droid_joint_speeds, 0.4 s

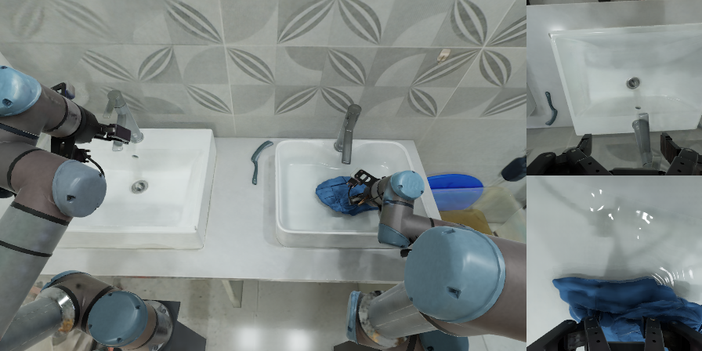R joints 78 -91 145 -164 -79 -27, 435 -284 64, 39 11 -92, -29 96 -1, 48. L joints 72 -126 112 -102 -80 -15, 375 439 409, 47 2 -88, 0 100 3, 87. Camera -95 28 970, 56 3 -83, 5 -100 0

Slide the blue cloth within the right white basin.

[-0.02, 0.00, 0.00, 0.00, 0.02, -0.01, 0.91, 0.00, 0.00, 0.00, 0.00, 0.00, 0.00, 0.00]
